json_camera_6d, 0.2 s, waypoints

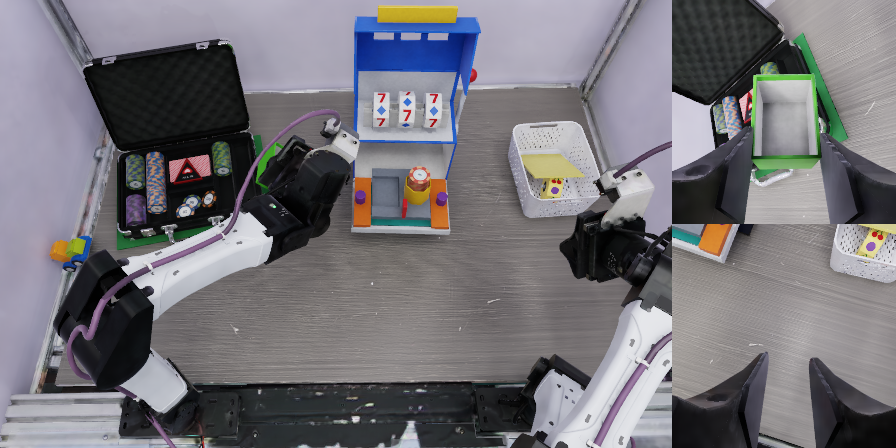R 363 28 801, -21 -40 89, 96 -25 11, 30. L -88 -97 921, -16 -62 77, 77 41 49, 48. Camera 970, -2 -49 -87
{"right": {"position": [0.363, 0.028, 0.801], "rotation": [-0.178, -0.880, -0.441, 0.961, -0.251, 0.114], "gripper": 0.030}, "left": {"position": [-0.088, -0.097, 0.921], "rotation": [0.616, -0.671, -0.412, 0.772, 0.409, 0.487], "gripper": 0.048}}

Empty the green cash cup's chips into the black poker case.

{"right": {"position": [0.363, 0.028, 0.801], "rotation": [-0.177, -0.880, -0.441, 0.961, -0.250, 0.114], "gripper": 0.030}, "left": {"position": [-0.024, -0.092, 0.900], "rotation": [0.295, -0.747, -0.596, 0.953, 0.184, 0.242], "gripper": 0.041}}
